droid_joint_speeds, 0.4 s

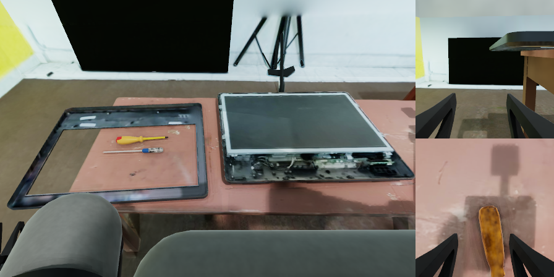R joints -14 63 18 -70 13 43 -59, 496 -650 67, 57 3 -82, 10 -100 3, 52. L joints 31 19 52 -66 63 -39 -82, 246 560 -56, 94 4 32, 5 -100 -1, 51. Torso joints 258. Base. Camera 63 61 482, 67 -1 -74, 0 -100 1

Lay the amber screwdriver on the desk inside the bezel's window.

[-0.29, -0.01, -0.31, 0.13, -0.29, 0.11, 0.04, 0.40, 0.00, 0.00, 0.00, 0.00, 0.00, 0.00, 0.00, 0.42, 0.000, 0.000, 0.000, 0.000]
